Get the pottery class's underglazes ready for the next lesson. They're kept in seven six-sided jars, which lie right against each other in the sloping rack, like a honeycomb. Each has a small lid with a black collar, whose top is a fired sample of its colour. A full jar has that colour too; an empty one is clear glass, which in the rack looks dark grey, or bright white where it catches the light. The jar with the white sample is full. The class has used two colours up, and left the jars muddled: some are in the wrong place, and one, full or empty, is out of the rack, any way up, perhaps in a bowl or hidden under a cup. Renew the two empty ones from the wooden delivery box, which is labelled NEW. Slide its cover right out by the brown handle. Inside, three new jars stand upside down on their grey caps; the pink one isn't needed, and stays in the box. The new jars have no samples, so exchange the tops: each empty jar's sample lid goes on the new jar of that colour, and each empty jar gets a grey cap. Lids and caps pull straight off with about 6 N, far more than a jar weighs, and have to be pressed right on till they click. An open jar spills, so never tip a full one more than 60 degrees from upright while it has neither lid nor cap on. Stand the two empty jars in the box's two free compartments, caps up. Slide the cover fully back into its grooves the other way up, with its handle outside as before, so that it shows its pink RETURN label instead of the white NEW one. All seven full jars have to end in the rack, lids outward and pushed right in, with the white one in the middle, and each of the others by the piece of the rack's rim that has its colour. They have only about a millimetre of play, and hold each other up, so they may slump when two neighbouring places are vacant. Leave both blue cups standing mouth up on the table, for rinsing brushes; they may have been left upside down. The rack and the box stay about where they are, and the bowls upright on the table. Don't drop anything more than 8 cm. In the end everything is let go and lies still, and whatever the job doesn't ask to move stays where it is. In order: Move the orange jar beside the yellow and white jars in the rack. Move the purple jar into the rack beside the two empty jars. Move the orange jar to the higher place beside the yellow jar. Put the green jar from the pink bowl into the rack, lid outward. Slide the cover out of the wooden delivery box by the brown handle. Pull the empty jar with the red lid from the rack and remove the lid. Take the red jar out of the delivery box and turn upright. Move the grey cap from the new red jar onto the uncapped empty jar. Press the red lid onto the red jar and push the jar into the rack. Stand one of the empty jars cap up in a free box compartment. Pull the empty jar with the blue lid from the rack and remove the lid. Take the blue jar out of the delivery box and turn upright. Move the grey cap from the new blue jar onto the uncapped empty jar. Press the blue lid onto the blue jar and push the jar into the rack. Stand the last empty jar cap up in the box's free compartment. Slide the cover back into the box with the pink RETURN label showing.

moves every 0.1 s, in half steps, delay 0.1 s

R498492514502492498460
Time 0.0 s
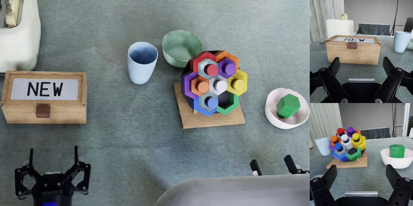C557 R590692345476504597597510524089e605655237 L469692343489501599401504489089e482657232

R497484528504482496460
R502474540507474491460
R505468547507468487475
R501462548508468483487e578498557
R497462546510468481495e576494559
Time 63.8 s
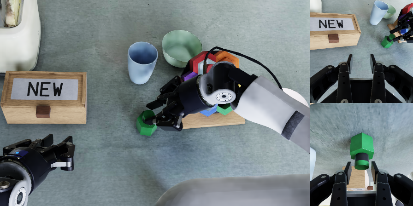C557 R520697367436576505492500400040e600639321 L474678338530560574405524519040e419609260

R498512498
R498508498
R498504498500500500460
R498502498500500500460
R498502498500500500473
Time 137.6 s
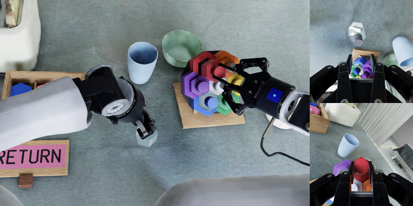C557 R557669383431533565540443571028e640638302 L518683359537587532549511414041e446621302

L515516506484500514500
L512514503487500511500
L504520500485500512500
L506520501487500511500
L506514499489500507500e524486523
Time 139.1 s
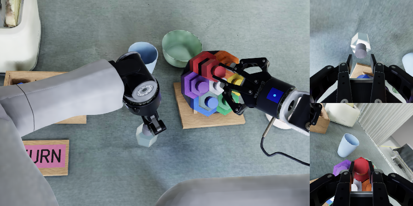C557 R557669383431533565540443571028e639638302 L521693360522597514549501413041e460620313

R500502504
R499504508502500500490
R499504506
R499506506
R497506506
R497508506
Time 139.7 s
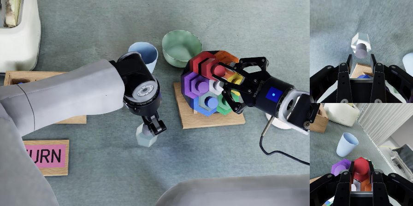C557 R557670385431532565540442571028e639638302 L521693360522597514549501413041e460620313

R497506506
R500508504
R500508502
R502508502
R500508504
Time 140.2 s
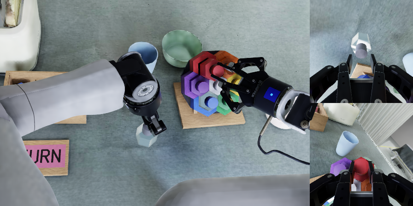C557 R557671386431532565540442571028e637639303 L521693360522597513549501413041e460620313

R499508506
R499508506
R499508506
R497510506
R497510506
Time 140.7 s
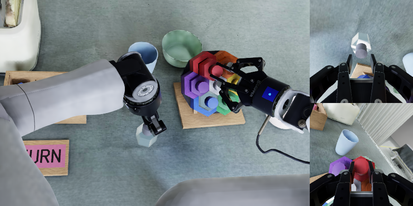C557 R556673388431532565540442571028e636639304 L521693360522597513549501413041e460620313

R500506504
R500506504
R499508506
R497508506
R497506506
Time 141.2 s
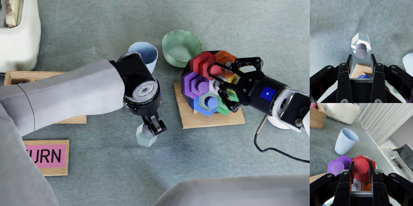C557 R556675389431532565540442571028e635640305 L521693360522597513549501413041e460620313

R497508506
R499508506
R499508506
R499508506
R497508506
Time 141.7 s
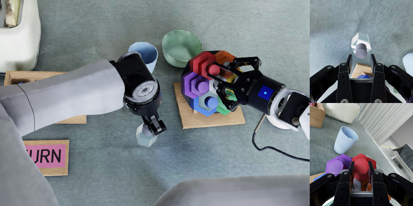C557 R556676391431532565540442571028e633640306 L521693360522597513549501413041e460620313

R499508506
R500506504
R500504502
R500504502
hold
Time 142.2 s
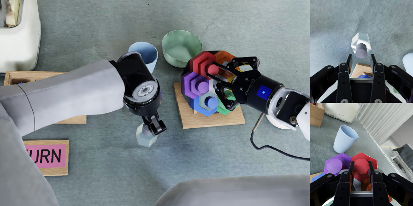C557 R556678392431532565540442571028e632640307 L521693360522597513549501413041e460621313

hold
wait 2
R500502500500500500514 L498516500
R500502500500500500506 L498532500498498500500
L498526500
R501490490 L500518500
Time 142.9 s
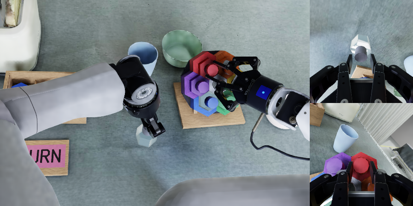C557 R556678392431532565540442571034e632640306 L521696360521597513549501413041e461622313

R502482484 L500516500
R506482485 L498518498
R507486489 L500514500
R507492493 L500508500
R507494495 L500504500500500500460
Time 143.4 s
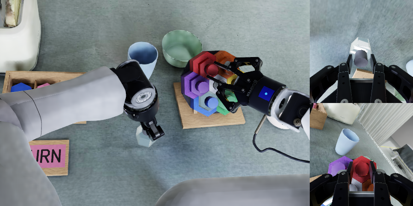C557 R555675389431532565540442571033e634640305 L521699360521597513549500413041e463623312

R505492494 L500502500502500500460
R505490494 L500502500502500498473
R505492494 L498502500500498498474
R507492495 L496502500500498500474
R507492495 L496502500
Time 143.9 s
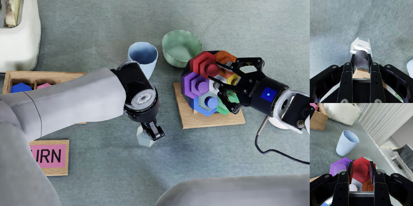C557 R556673387431532565540442571033e636639304 L521699360522597513549501413028e462623312

R504496498
hold
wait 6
R504510480 L498480500
R508522463 L498458500
R508532443498500496500 L495438508502504498490
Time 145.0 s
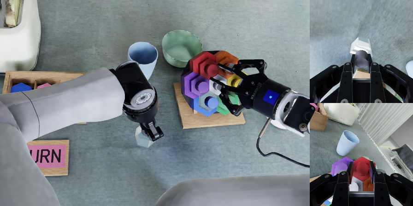C557 R557673385431531566541442570033e638640302 L521698359521597513550500413028e461622312

R509536433 L487434513504506498490
R506530442 L485446512504504500490
R504532462496500498500 L474450517504506500490
R503532476 L460448520504508500490
R500534480496500496500 L449442527506506501490
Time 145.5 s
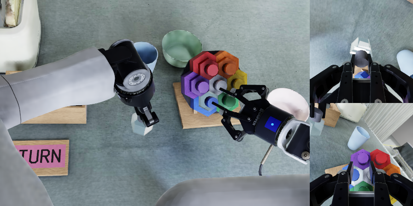C557 R559680373433534566540442571033e641641294 L516685361522597513546502411028e455616313

R498524486 L470462519504504498490
R494514497 L466468518504504498490
R495512506 L453466521504506500490
R493512507 L438458530506506501490
R493508505 L463470522504504498490
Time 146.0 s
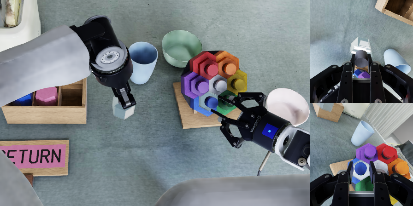C557 R559686372434536566539442571033e640642294 L502675366522596515540505408028e448608311

R494502501 L461474522504502498490
R496500498 L451472523504506498490e480470496
R496500498 L434468531506506501490e479466494
R496500498 L457478522
R496500498 L457486522504502500490
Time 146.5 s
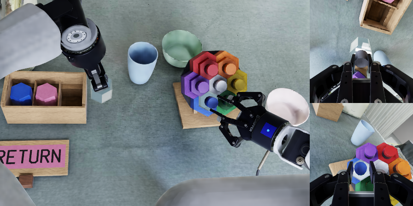C557 R559686373433536566539442571033e639643294 L491670371522596516537507407028e444603310

R496500498 L447490524502506498490
L434488529504504500490
L457490522
L472504515
L476516514
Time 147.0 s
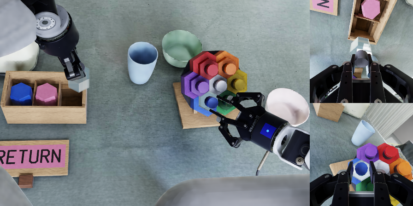C557 R559686373433536565539442572033e639643294 L479669375522596518534509406028e442601309

L481520512
L487516509
L491512507
L495508506
L504508504
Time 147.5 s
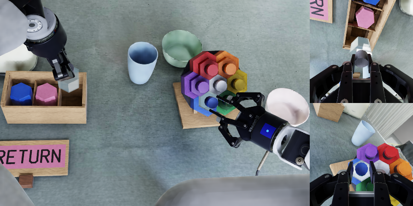C557 R559686373433536565539442572033e639643294 L473673377522596518534510406028e443603310

L506508503e505492507
L508508503e505490507
L504504504
L506506505
L506508503
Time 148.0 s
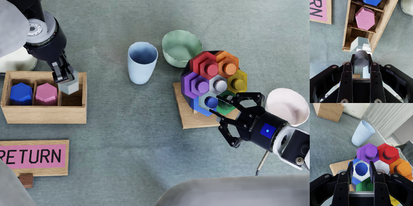C557 R559686373433536565539442572033e639643294 L473676378522596518534509406028e444602310

L506506501
L506502503
L506500503
L506498503
L506498503
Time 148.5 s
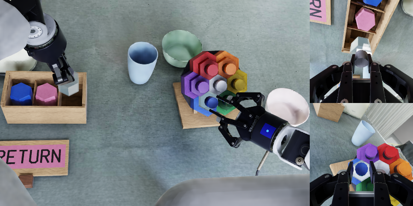C557 R559686373433536565539442572033e639643294 L473677378522596518534509406028e445603310

L506498503
L504498502
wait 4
L500504500
L500508500504502500490
L500510498
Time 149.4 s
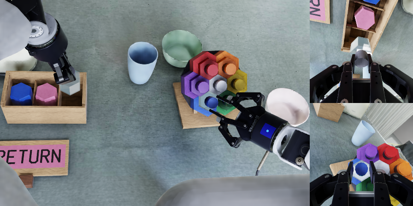C557 R559686373433536565539442572033e639643294 L474677378523596519533510406028e445603311

L500510498502502500490
L498510500504502500490
L498510500
L498510498e500490504
L498510498502502500490e502488504
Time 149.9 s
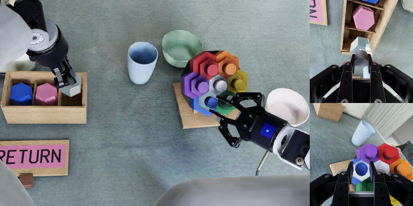C557 R559686373433536565539442572033e639643294 L474680378523595521531513406028e444604310

L498508502
L500510500
L500512500
L500514498
L500510498
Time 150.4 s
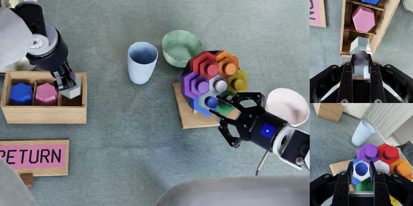C557 R559686373433536565539442572033e639643294 L474682378523595521530514406028e445604311

L500510498
L498512500
L500514500e507496507
L500510498e505492507
L500506502
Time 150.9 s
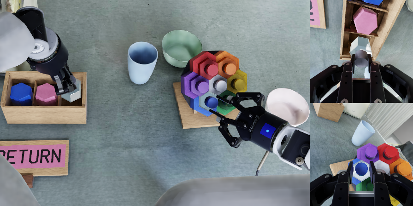C557 R559686373433536565539442572033e639643294 L474685378523595521530514406028e446604311

L500508502
L500512500
L500510498
L500510498
L500512498
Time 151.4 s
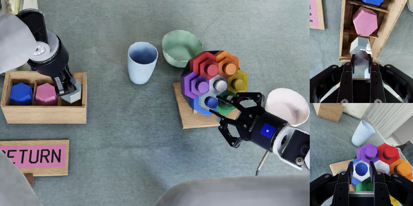C557 R559686373433536565539442572033e639643294 L474687378523595521530514406028e447604312

L498514498
L500510500
L500510500e507494507
L500512498e507496507
L498510500
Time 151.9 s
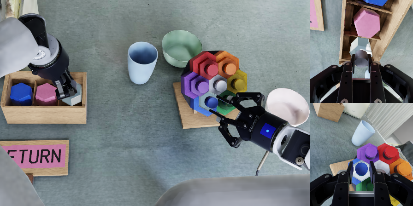C557 R559686373433536565539442572033e639643294 L474689378523595521530514406028e448605313

L500506500
L500508500
L498512500
L498514500
L500500500
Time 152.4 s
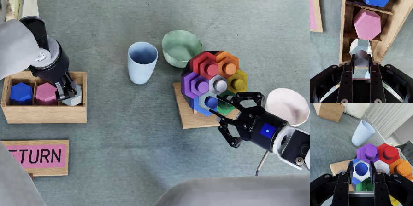C557 R559686373433536565539442572033e639643294 L474691378523595521530514406028e449606313

L500500500
hold
hold
hold
hold
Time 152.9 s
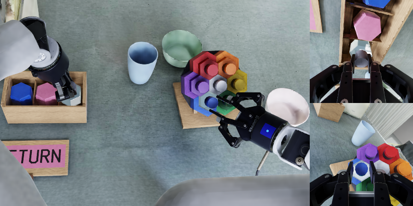C557 R559686373433536565539442572033e639643294 L474691378523595521530514406028e450606313

L500506500
L500510500
L500510498
L500510498
L500512500
L500512500
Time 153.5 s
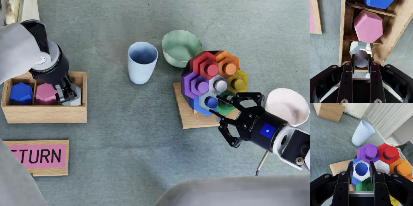C557 R559686373433536565539442572033e639643294 L474694378523595521530514406028e450607313

L500512498
L498512498
L498510500
L500510500
L502512498
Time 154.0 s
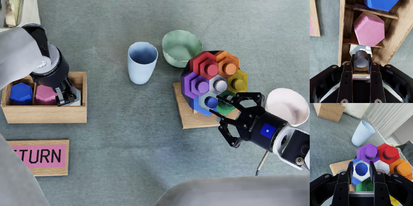C557 R559686373433536565539442572033e639643294 L473696378523595522530514406028e452609314

L500512498
L498506500
L500504500e505494507
L500502498e506494505
L498502496
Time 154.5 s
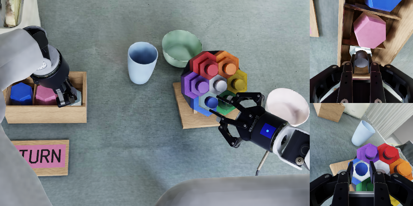C557 R559686373433536565539442572033e639643294 L474697379523595522531514406028e453609314

L498502496
L498502496
L498502498
hold
R499508508 L500502498498500500514
R498516516502498500500 L500502498498500500509
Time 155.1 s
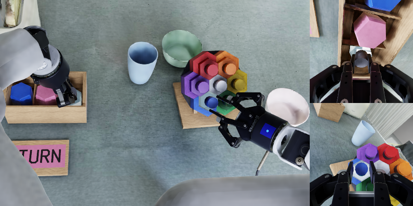C557 R559686373433536565539442572033e639643294 L474697378523595522530514406028e453609314

R496520518 L500484498500500500507
R496518516 L502464500
R497510510 L497468506
R499508506 L497470506
R499508506 L500470504
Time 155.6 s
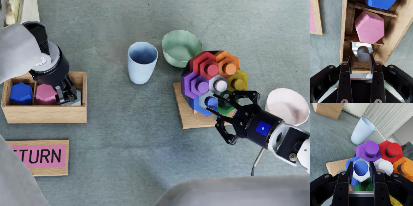C557 R558690376433535565538441571033e636644297 L474693377523595521530513406036e450606314

R499508506 L497468506
R500504504 L497474506
R500504502 L498480504
R500504502 L500486502
R500502500500500500467 L500488502
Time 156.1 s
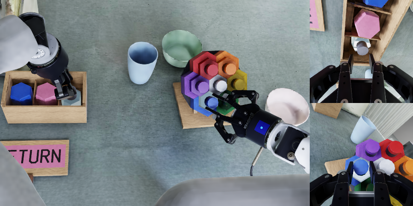C557 R558691377433535565538441571033e635644297 L474688378523595521530514406036e448603313

R500502500500500500467 L500486504
R502502500498500500474 L500484504
R502502500498500500474 L500484504
R502502500500500500474 L500484504e500482504
L500490502e502484504
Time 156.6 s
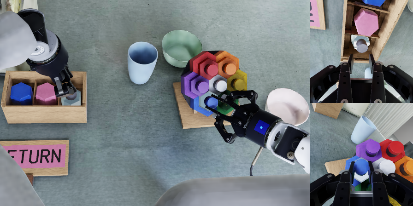C557 R558691377432535565538442572027e635644297 L474686378523595521530513406036e447601313

L498492504
L500496504
L500496504
hold
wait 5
R501490490 L520494486501498492527
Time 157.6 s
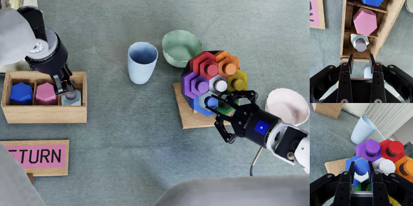C557 R558691377432535565538442572027e635644297 L473685378523595521531514406036e446599313

R502478480 L539490472504496484527
R503470474 L545482459506492479518
R503468472 L545480453509490477500
R502472478 L535482459506492481500
R503466474 L537488458506492479500
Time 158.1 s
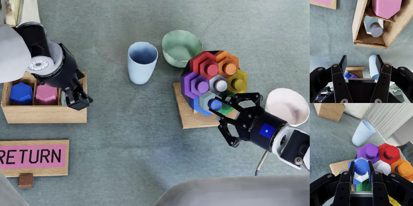C557 R559686372433536565538442572027e639643294 L484681370536589528537513408063e438598306

R506456466 L545492453509490475500e463526452
R505464474 L533498459504494480500e472528461
R495464471492500499490 L532510461504492478500
R486454460482502498490 L543514458509490473500
R487460470488500501490 L530518461504494482500
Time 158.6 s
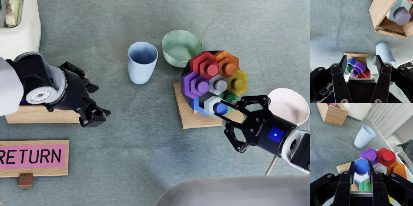C557 R559679365434540564538445574027e645640291 L495679361551578537546511412063e432603297

R470480483484500500490 L528528469504494484500
R447492486474502497490 L539534472509492477500
R445484488482498502490 L533536469502494480500
R445490492484498502490 L533542477502494482500
R440504496478500498490 L538550488506492479500
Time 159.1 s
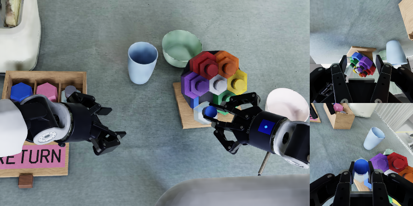C557 R551676360436552556539459582027e641641294 L503686354562565544553507415063e432612292

R434500497480500500490 L538558480504492480500e526568483
R432506499480500500490e433528523 L535556490504494484500e532566485
R428514498476500499490e425528524 L534554500504494484500
R434510501480500502490 L530546503503494486500
R437514505480500500490 L524530505501498492500
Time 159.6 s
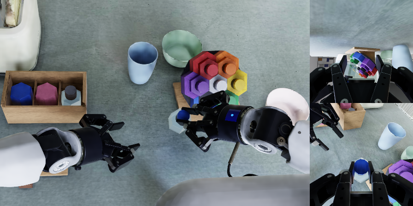C557 R536681359439565544539477589027e626647301 L512699353568552551559502419063e439626291

R435526503476502497490 L519520508
R439520502480500500490 L515510510
R454524501482500500490 L510504505
R466528502484500498490
R470524501486500500490
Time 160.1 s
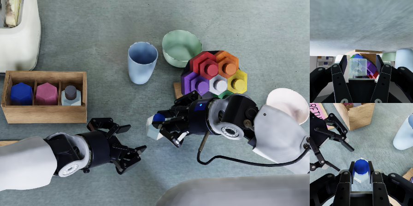C557 R524689360441575532541493591027e612649306 L515702355569551551559501419063e443630292

R480512502492500501490
R488510501496500502490
R492512501
R492512499498498502490
R494508499
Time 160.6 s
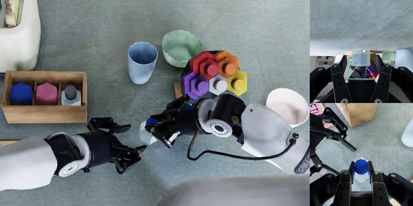C557 R521695360442577527541499591027e607649307 L515702355569551551559501419063e443630292

R494504499
R494504499
R494504499
R494504499
R494504499
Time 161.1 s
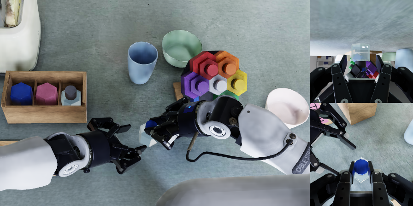C557 R521698360442577526541500591027e606649307 L515702355569551551559501419063e443630292

R494502497
R496500498
R496500498
R496500498
R496500498
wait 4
L509506509498502498500
L518512516498504498500
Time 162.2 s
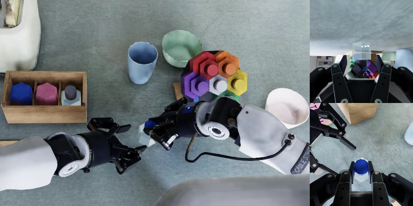C557 R521698360441577527541500591027e606649307 L515703355570551551559500419063e444630293

L524512521
L524512519498502500500
L525512515
L523512515
L521512512
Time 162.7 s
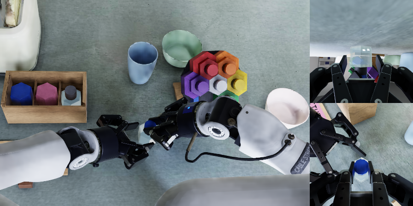C557 R521698360441577527541500591027e606649307 L521706359571551549557499418063e450633296

L519510512
L511504507500500498460
L504500502502500498460
L500500500502500500460
L500500500500500500460
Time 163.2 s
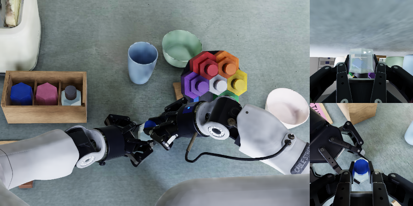C557 R521698360441577527541500591027e606649307 L524708361571551549557499418047e454634298

L500500500500500500460
L500500500500500500460
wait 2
R498492498
R498482498
R498472500
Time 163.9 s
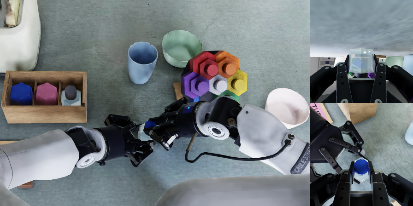C557 R521698360442577526541500591027e606649307 L524708361571550548557499418047e454634298

R494466501 L496502504
R492468501 L494502503
R496482502 L496500504
R499484506 L496500502
R501484506
